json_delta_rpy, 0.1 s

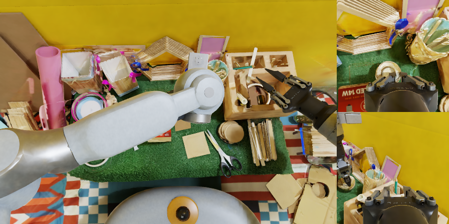R 562 -228 161, 74 57 -36, 66 -72 23, 31. L 543 -30 47, 28 -3 -96, -13 -99 -1, 13. Camera 308 41 776, 25 -1 -97, -3 -100 0

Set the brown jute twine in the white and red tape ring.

{"right": {"position": {"x": 4.6, "y": 3.9, "z": -2.3}}, "left": {"position": {"x": -4.7, "y": -1.6, "z": 21.7}, "rotation": {"roll": -0.3, "pitch": 0.3, "yaw": -0.1}, "grip": 0.00}}
